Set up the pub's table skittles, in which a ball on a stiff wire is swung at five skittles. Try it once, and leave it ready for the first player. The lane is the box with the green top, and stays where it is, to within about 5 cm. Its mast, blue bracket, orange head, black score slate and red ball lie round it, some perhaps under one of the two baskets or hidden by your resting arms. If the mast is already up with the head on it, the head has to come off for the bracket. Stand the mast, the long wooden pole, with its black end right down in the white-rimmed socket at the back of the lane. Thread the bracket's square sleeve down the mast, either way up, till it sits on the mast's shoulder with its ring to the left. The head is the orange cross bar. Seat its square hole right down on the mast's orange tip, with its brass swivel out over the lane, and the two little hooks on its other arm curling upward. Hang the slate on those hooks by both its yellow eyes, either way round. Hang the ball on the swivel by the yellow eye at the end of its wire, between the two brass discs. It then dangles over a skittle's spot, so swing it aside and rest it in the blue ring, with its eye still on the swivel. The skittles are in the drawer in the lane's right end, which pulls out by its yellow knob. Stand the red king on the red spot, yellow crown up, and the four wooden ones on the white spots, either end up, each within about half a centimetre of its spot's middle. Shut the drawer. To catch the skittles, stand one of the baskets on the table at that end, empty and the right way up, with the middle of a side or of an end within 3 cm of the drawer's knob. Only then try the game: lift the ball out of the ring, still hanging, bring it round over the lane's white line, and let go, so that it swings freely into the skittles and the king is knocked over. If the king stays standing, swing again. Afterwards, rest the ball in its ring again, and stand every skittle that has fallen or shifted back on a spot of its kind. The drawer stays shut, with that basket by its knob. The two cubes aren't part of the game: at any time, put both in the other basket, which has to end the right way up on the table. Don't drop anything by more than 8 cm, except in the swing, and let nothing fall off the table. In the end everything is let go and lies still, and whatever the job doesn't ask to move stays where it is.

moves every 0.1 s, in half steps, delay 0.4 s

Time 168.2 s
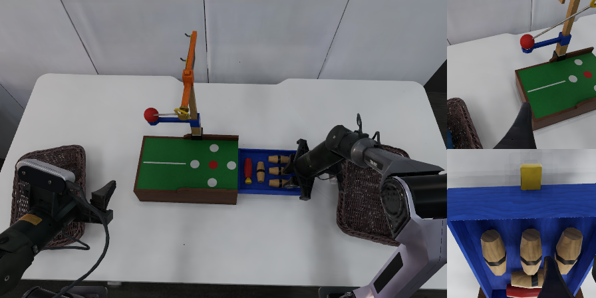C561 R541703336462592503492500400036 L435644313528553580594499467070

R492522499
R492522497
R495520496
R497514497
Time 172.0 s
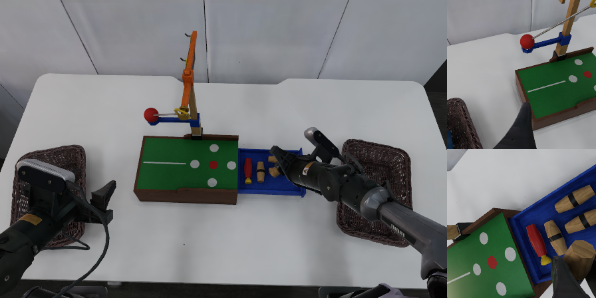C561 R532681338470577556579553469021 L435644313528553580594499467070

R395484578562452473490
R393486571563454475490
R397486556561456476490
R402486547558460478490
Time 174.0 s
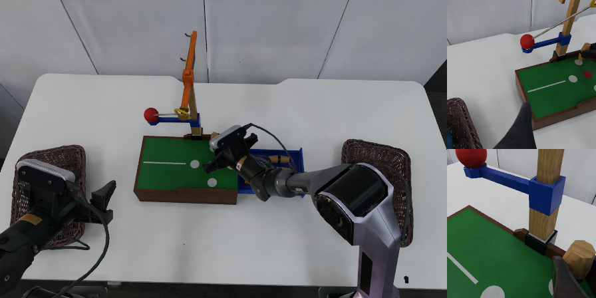C561 R491689361447541574581500558021 L435644313528553580594499467070

hold
hold
hold
hold
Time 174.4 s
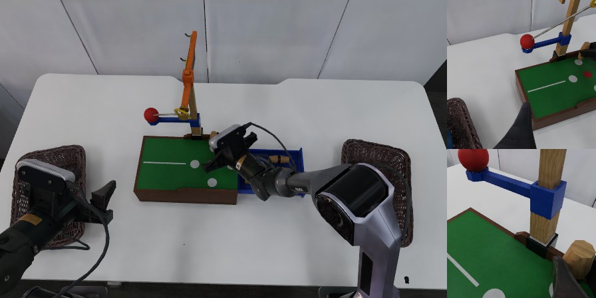C561 R491688362446540574581500559021 L435644313528553580594499467070

hold
R502510501
R504516501
R505520504
R506528502
R506534500496500501490
R506532500
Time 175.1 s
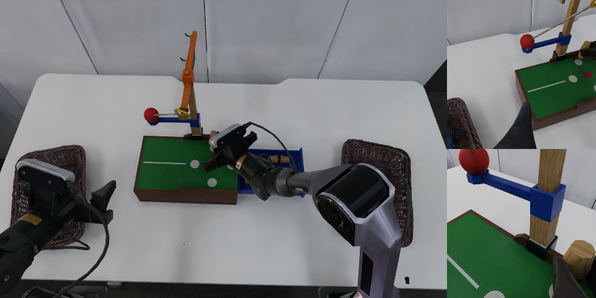C561 R491687362446539575581499559022 L435644313528553580594499467070

R508528501
R508526501
R508524501
R508524501
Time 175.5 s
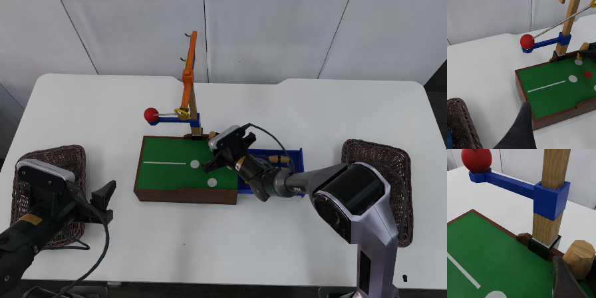C561 R490689362445538574580500560022 L435644313528553580594499467070

R508522501
R508520501
R509520499
R509518499
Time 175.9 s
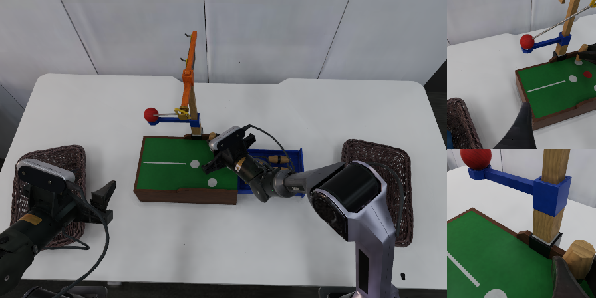C561 R490690362445538574580501560022 L435644313528553580594499467070

R506516500497502497517
R505512497497502497517
R503508497496500499514
R503506499
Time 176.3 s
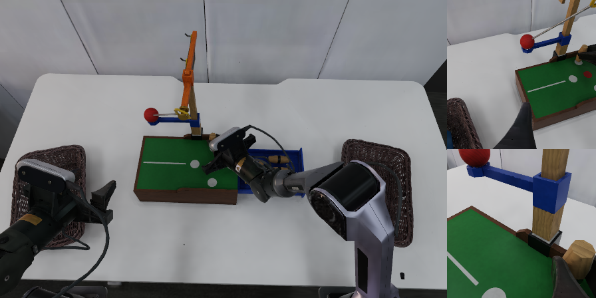C561 R491691362445538574580501559022 L435644313528553580594499467070

R503506499
R501506498
hold
hold
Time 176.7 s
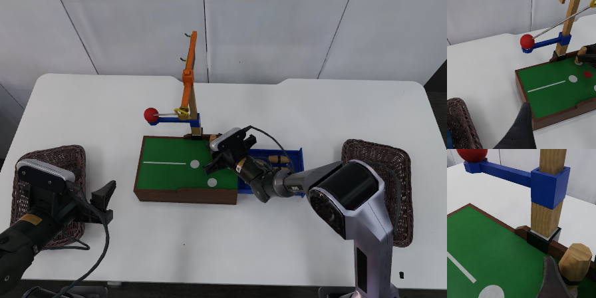C561 R491692362445539574581501559037 L435644313528553580594499467070

hold
hold
hold
hold
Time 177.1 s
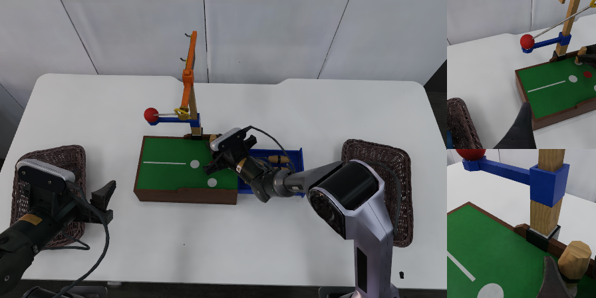C561 R491692362445540574581501559037 L435644313528553580594499467070

R509482486
R518464472
R537448470493506502500
R553438476487514506500
R563466500470528513500
R571500522458538519500
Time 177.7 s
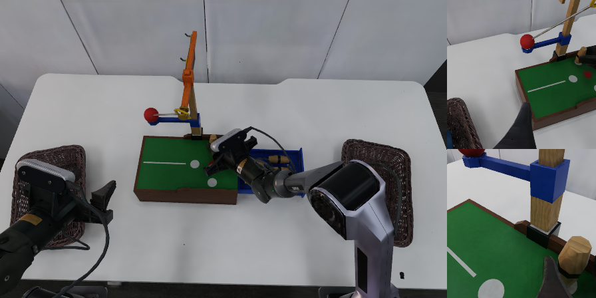C561 R493692360446542573581501559037 L435644313528553580594499467070

R574522531450546523500
R571522535449548525500
R566512531451548528500
R563508526452550530500
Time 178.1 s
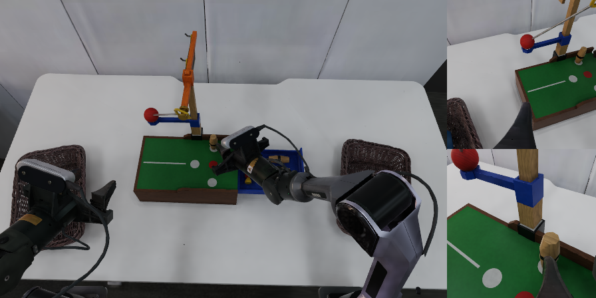C561 R502687357452550572586512549037 L435644313528553580594499467070

R559506518454550531500
R557504513454550531500
R552500507454550531500
R549498504456550531500
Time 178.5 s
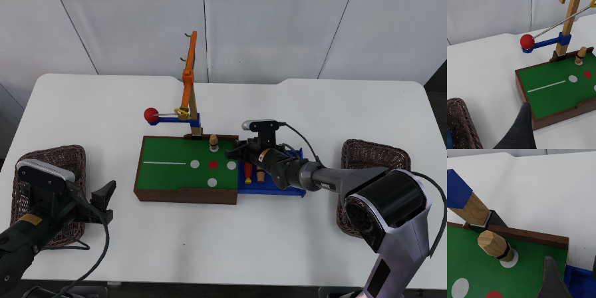C561 R514693361464566566593533517037 L435644313528553580594499467070

R545494498456552531496
R542490493456552531500
R539486490456552531500
R538482488456550529500
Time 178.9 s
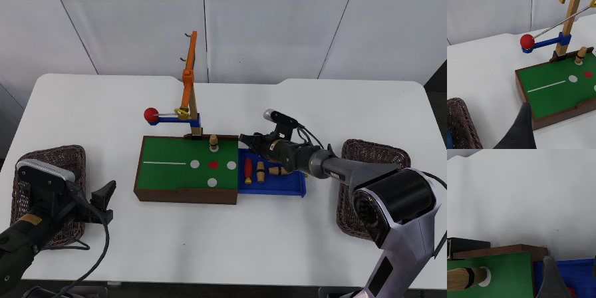C561 R522696362471577557588545484037 L435644313528553580594499467070

R533476484457550532500
R530474481456550531500
R525470477456550531500
R522466474456550531500
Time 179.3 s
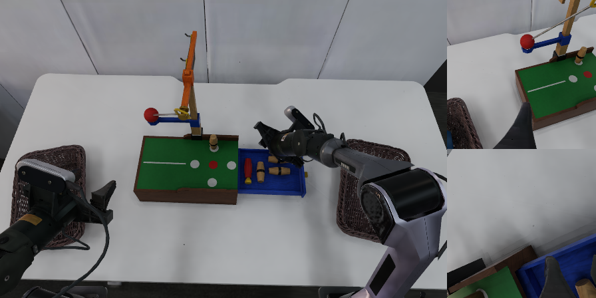C561 R531698359473587541567547443034 L435644313528553580594500467070

R524472466454550531500
R527480463454548531500
R526490460456542529500
R526498460459538528500
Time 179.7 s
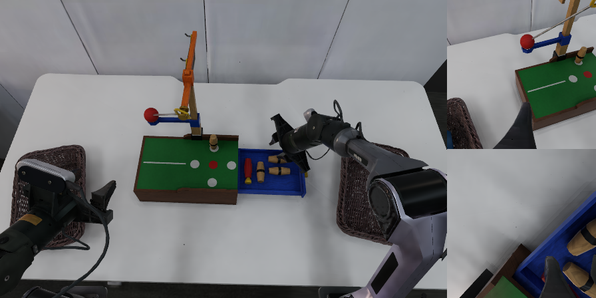C561 R537695355470592526540537416034 L435644313528553580594500467070

R520502467464532524500
R515506467467528523500
R507504473473522518500
R504502476478518516500
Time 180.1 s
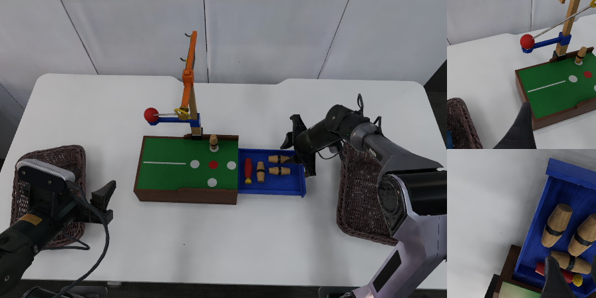C561 R543694349461591512512518402034 L435644313528553580594500467070

R498500482485510512500
R495500490491506508500
R492500493496502507500
R492498493496502505500
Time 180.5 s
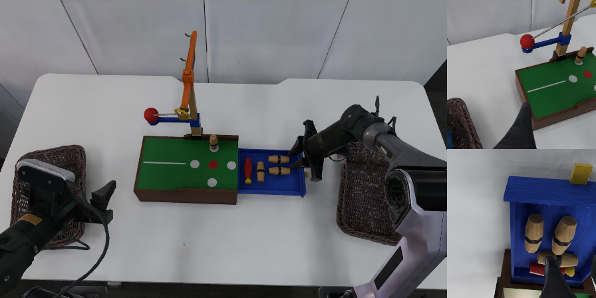C561 R546695345454589505497504400034 L435644313528553580594500467070

R494498494
R493498496
R495498496
R497500497
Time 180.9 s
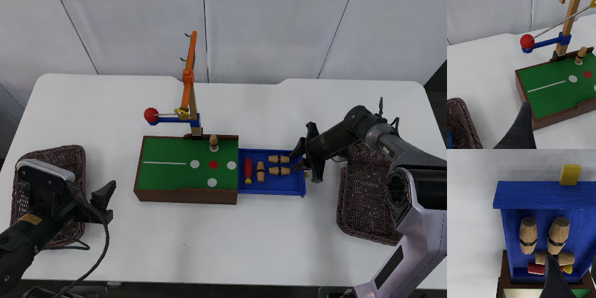C561 R546695344453588504495501400034 L435644313528553580594500467070

hold
hold
hold
hold
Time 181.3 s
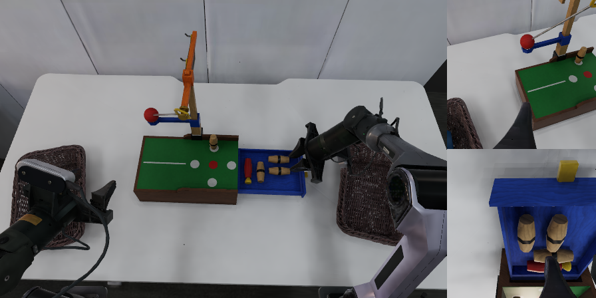C561 R545695344451587503494500400034 L435644313528553580594500467070

R489516501500498500500
R478532503
R473544506502496501500
R472544507
R474538508505496497500
R482524509
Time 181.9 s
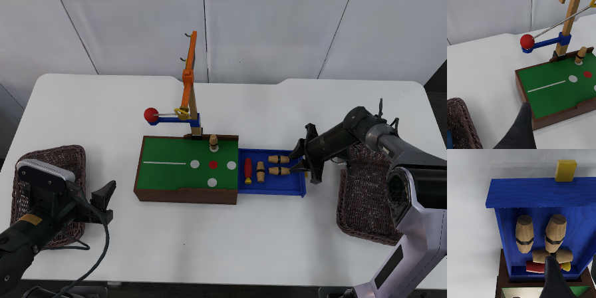C561 R544697343451587502493498400034 L435644313528553580594500467070

R485520508
R487518508
R487518506
R487516506
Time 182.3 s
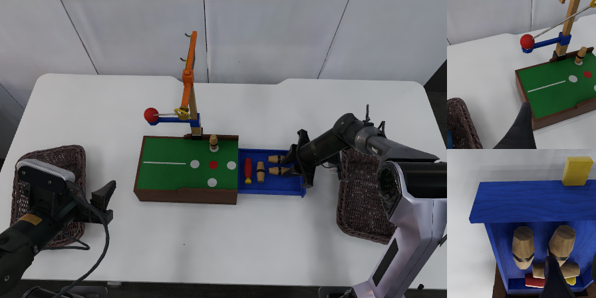C561 R541704343451587501495498400034 L435644313528553580594500467070

R489514507
R487514506
R487516506
R490512505
